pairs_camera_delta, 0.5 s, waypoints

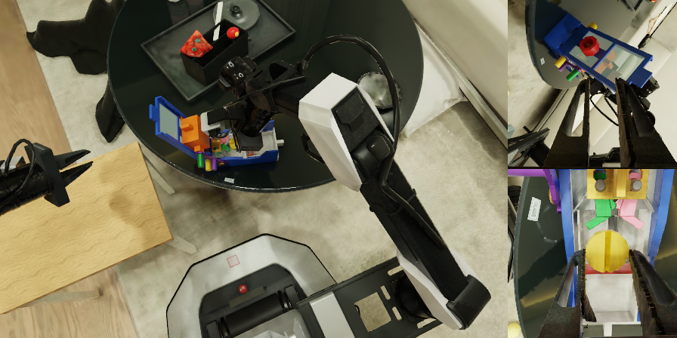R -36 -67 737, -33 36 87, -12 -93 34, 31. L -313 -18 576, 54 -41 74, 1 -87 -48, 21. Camera 742, 0 -34 -94

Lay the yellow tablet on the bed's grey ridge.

R: position x=-5 y=-4 z=+7 rotation rx=+0.7 ry=+0.0 rz=-0.5 grip=-3 | L: position x=+0 y=+0 z=+0 rotation rx=+0.0 ry=-0.1 rz=-0.1 grip=-1
